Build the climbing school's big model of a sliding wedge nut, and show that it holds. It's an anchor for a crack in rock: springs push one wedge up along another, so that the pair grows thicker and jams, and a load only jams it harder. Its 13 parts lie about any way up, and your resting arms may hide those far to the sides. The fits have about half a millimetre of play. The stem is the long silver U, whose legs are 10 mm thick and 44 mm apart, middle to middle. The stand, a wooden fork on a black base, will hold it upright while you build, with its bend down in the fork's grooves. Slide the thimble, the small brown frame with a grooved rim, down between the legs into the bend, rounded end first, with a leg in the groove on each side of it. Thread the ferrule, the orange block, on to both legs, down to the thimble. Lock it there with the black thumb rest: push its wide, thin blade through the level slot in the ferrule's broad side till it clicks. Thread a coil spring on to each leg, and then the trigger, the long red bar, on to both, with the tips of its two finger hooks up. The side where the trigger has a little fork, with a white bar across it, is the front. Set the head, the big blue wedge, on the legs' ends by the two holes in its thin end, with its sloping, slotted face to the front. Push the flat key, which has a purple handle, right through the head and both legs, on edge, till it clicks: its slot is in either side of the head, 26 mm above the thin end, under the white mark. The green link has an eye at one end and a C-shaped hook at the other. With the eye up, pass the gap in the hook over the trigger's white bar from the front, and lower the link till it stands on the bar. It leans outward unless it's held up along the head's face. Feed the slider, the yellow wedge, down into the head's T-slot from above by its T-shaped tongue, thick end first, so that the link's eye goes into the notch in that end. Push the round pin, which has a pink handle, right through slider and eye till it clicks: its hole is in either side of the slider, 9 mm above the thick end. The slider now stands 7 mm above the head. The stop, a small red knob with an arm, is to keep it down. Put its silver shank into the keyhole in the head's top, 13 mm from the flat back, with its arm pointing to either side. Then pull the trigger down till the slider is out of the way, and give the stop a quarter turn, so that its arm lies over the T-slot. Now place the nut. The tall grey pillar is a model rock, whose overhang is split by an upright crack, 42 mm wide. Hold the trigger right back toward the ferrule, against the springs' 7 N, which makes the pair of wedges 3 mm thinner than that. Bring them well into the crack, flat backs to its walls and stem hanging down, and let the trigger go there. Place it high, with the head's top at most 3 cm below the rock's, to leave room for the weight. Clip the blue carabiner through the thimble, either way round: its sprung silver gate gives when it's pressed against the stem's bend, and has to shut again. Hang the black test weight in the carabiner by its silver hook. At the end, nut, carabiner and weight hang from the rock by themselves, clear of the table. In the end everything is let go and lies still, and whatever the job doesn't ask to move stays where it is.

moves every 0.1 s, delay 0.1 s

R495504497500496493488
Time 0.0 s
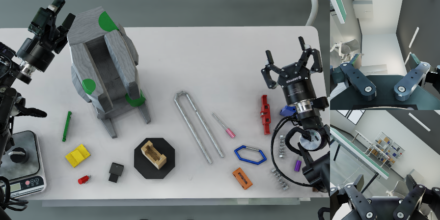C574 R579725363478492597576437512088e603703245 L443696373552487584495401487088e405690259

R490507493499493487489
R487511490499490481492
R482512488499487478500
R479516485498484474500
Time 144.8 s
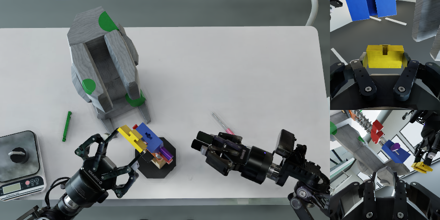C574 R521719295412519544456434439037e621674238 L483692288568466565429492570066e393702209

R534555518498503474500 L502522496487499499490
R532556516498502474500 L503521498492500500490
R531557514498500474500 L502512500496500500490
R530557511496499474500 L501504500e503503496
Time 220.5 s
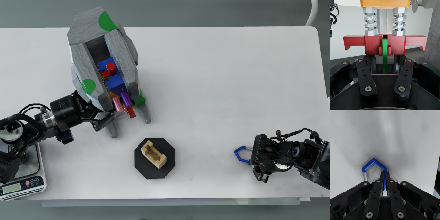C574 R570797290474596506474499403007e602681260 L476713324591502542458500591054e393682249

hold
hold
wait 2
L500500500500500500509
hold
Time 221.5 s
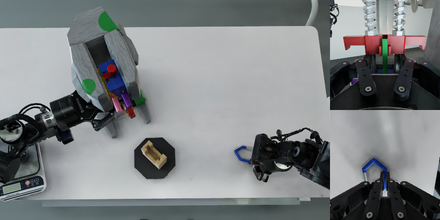C574 R570797291474596506474499403007e602681260 L475713324591502542458500591055e393682249

L500500500500501500524
L501500499500500500517
L502500498
L502500497
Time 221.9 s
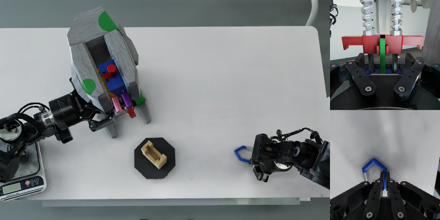C574 R570797291474596506474499403007e602681260 L475713325591503542458500591077e393682249

L502500497
L502500497
L502500497
L502500497
L502500497
L502500497
L502500497
L502500497
L502500497
L502500497
L503499498501500498500
L503499498502499496500
L503500498502498494489
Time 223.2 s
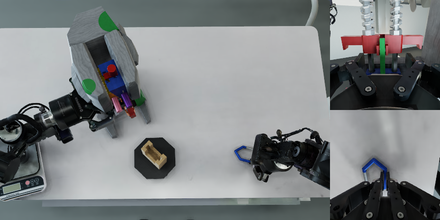C574 R570797291474596506474499403007e602681260 L475712325590500543457499590077e393683249

L504501498501498494489
L503503498501498495491
L502504499500497495500
L502506499500497495500
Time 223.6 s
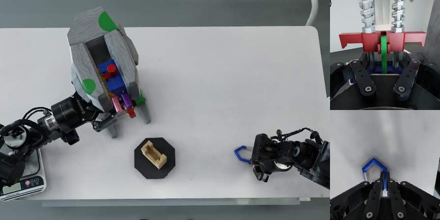C574 R570797291474596506474499403007e602681260 L475711325588490547453500588067e394686249

L502507498500498496500
L502508498499499498460
L501510498498500500460
L500510499498500501460
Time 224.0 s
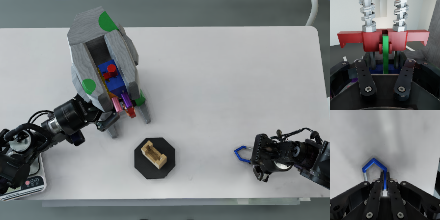C574 R570797291474596506474499403007e602681260 L476710325587485548452501588054e395689248

L500510499498499502460
L500510499498499502460
L500510499497500501460
L500510499
